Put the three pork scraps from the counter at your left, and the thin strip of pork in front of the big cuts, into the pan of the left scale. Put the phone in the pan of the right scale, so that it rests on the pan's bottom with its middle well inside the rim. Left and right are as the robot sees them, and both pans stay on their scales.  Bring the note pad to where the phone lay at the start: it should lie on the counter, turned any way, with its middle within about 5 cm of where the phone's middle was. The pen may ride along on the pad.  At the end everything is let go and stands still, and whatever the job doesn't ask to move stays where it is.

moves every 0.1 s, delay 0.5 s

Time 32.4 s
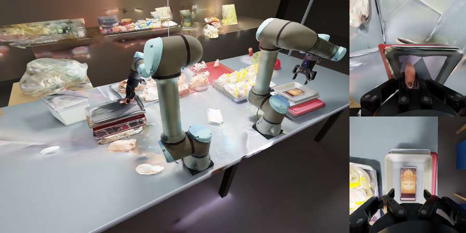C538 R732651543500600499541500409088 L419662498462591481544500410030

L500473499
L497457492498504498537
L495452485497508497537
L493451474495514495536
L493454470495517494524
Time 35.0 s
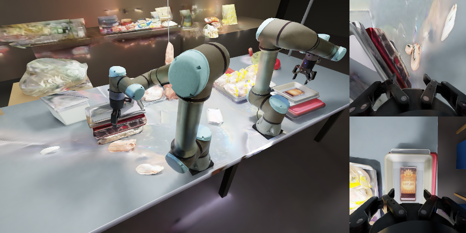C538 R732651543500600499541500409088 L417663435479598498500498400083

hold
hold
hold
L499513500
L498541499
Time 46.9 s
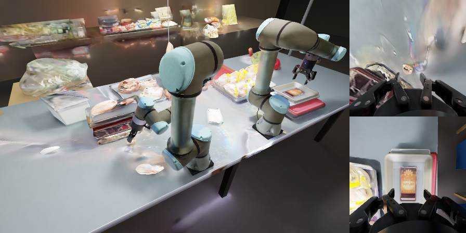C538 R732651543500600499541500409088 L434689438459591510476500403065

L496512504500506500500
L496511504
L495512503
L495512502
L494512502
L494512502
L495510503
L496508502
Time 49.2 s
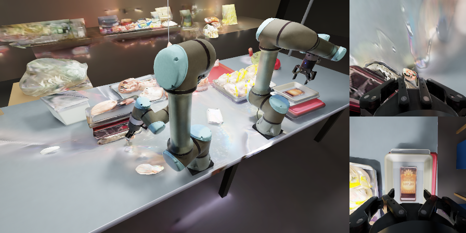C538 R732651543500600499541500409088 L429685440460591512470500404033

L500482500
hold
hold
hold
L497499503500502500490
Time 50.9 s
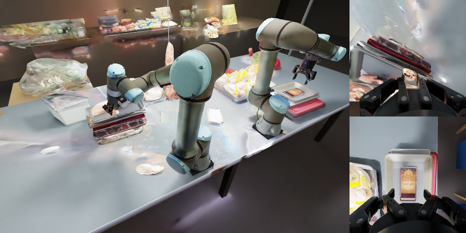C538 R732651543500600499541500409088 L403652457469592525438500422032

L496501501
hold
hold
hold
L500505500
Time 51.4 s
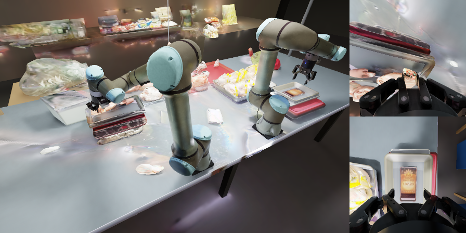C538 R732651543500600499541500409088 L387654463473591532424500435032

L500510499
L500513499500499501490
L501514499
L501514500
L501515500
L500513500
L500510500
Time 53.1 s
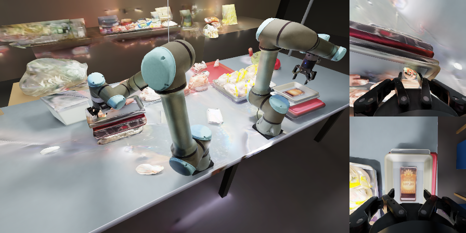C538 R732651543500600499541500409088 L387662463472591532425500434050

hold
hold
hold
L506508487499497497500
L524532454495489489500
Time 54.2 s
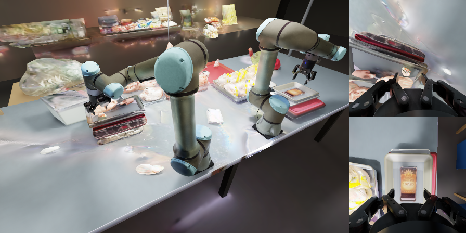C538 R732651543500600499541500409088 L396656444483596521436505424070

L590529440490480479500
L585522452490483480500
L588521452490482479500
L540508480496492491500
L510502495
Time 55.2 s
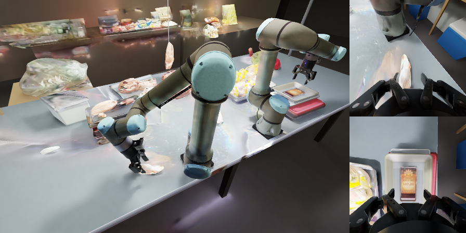C538 R732651543500600499541500409088 L463688386542591498495500400070

L505508510500506500500
L505509508500505500500
L506510505500503500500
L506512503
L507513501
L506514500
L507513499
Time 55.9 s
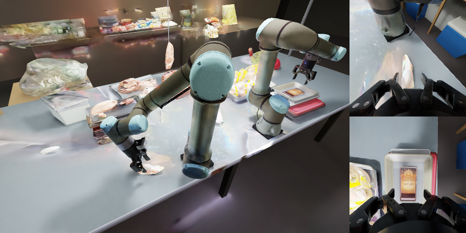C538 R732651543500600499541500409088 L465691388542591495489500401070

L506513499
L506511499
L504509500
L503505500500500500460
L501502500500500500460
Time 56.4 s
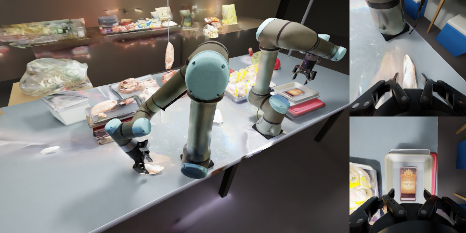C538 R732651543500600499541500409088 L467696389542591495488500401070

L501500500500500500460
L500500500500500500460
L500500500500500500461
L500500500500500500466
L500486500500500500466
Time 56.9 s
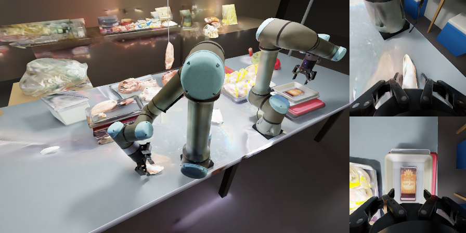C538 R732651543500600499541500409088 L469699389542591495488500401055

L500471500500500500466
L494453505499497501490
L490446509498494501490
L484441515496490501490
L482442517495488501490
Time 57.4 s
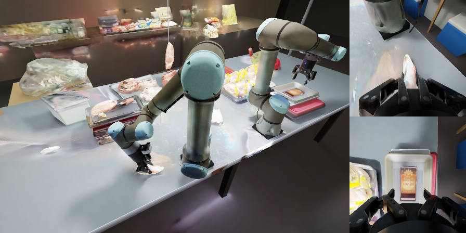C538 R732651543500600499541500409088 L469699389542591495488500401034

L480443519495486502490
L481443519495486502490
L488464512497491501490
L495484506499497501490
L500500500
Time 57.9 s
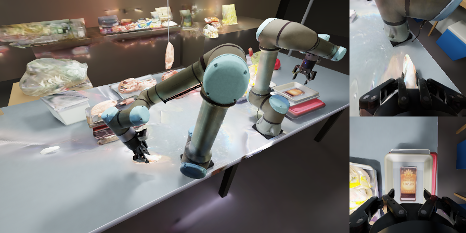C538 R732651543500600499541500409088 L465675393542591495498496400034

hold
hold
hold
L492498509500499500490
L470493533501497501490
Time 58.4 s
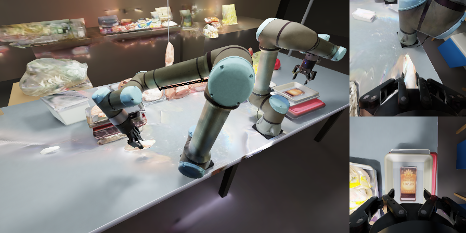C538 R732651543500600499541500409088 L460661398540591497510492401034

L443486570502494502490
L425483606504491502490
L423484633504490501490
L452491591503493500490
L461495596503494499490
L468498603503494498490
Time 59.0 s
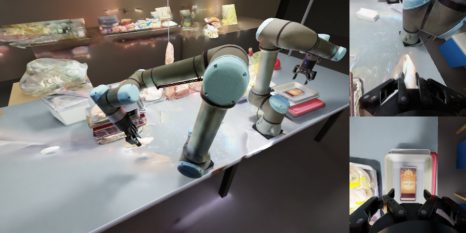C538 R732651543500600499541500409088 L450658408539592499514493401034

L466498626504493498490
L484500583502495498490
L494500538
L499500510
hold
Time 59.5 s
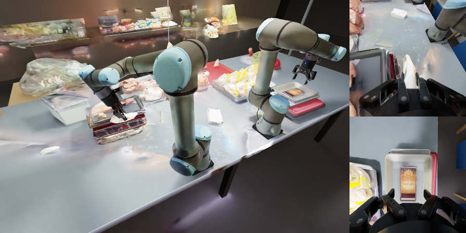C538 R732651543500600499541500409088 L426654459539592509526499403034

hold
hold
L500505500
L500511500501501500490
L500515500
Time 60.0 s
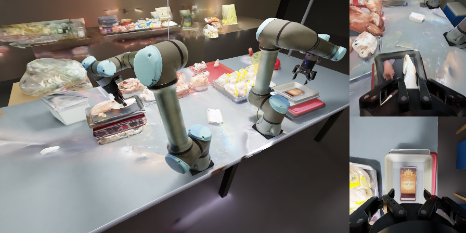C538 R732651543500600499541500409088 L422654480540591512530500405034

L500515500
L500515500
L500515500
L500513500
L500510500
L500505500500500499517
L500502499500500499517
L500500499500500500517
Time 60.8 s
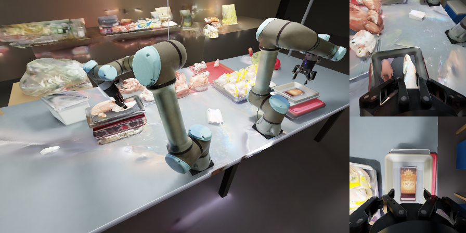C538 R732651543500600499541500409088 L422661480540591513529501404034

L500500500500500500512
L500486500
L500470500
L499451500500500501538
L499443500500500501538
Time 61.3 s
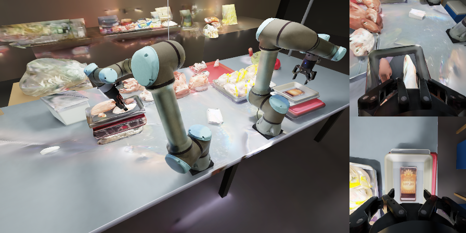C538 R732651543500600499541500409088 L422663480541590513529500404050

L499437500500500501537
L500437500500500500525
L500459500500500500512
L500482500
hold
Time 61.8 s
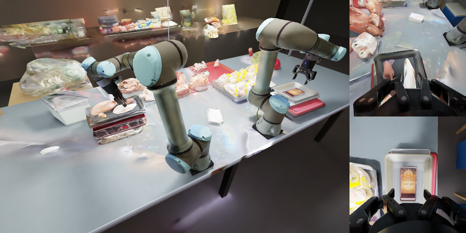C538 R732651543500600499541500409088 L422649480541590512529500404062

hold
hold
hold
hold
hold
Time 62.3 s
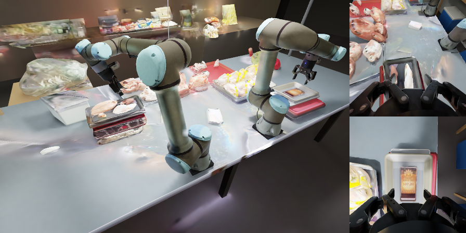C538 R732651543500600499541500409088 L421633480541590512529500404087

hold
hold
hold
hold
hold
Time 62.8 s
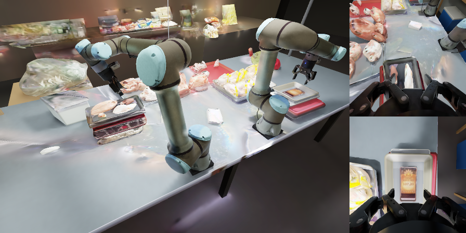C538 R732651543500600499541500409088 L421633480541590512529500404087

hold
hold
hold
hold
hold
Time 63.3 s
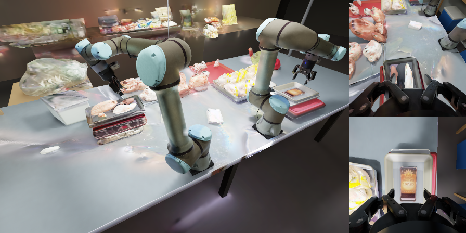C538 R732651543500600499541500409088 L421633480541590512529500404087

done
